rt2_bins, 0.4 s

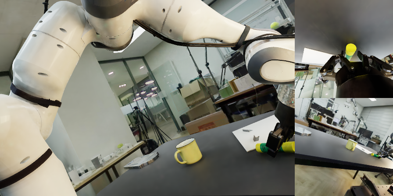R 529 -266 15, 20 63 -75, -94 33 2, 60. Camera -86 -463 286, 72 69 7, 64 -63 -44

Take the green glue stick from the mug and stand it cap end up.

0 128 128 128 128 127 127 254
